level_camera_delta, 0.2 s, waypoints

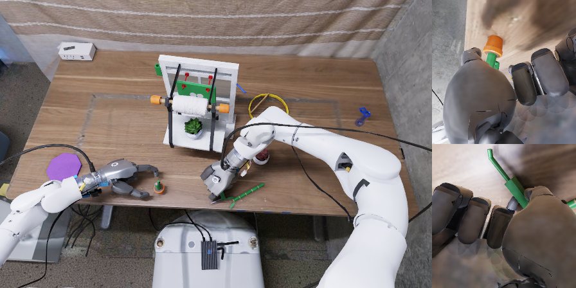R 16 937 287, 6 99 9, 93 -9 35, 12, tips -32 -154 229, -29 -172 229, -14 -149 135, 6 -152 126, 27 -155 120. L -233 901 298, 63 74 -22, 32 1 95, 60, tips -48 133 235, -50 203 235, -9 138 133, 10 140 129, 36 142 125. Camera 947, 0 89 45, 100 0 0

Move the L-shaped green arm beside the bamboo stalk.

R501504500500500500488m500500500l500500500 L500500500500500500499
